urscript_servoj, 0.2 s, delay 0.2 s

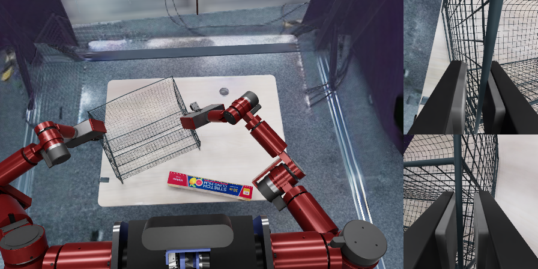R joints 158 -112 52 37 -142 64 15, 527 6 158, 38 52 -77, 49 -82 -31, 10. L joints -130 -48 145 -119 -51 84 -79, 449 357 183, 26 -24 -93, 25 -92 31, 10. Camera 6 -28 1291, 36 -1 -93, -4 -100 -1
servoj([2.7654, -1.9467, 0.9024, 0.6480, -2.4804, 1.1157, 0.2583]) # right
rq_move(224) # right
servoj([-2.2746, -0.8356, 2.5295, -2.0794, -0.8914, 1.4596, -1.3704]) # left
rq_move(222) # left

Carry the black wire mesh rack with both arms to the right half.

servoj([2.8517, -1.8574, 0.9472, 0.8046, -2.4249, 1.3035, 0.2924]) # right
rq_move(255) # right
servoj([-2.4947, -0.9811, 2.5636, -2.0401, -0.9822, 1.6129, -1.4797]) # left
rq_move(255) # left
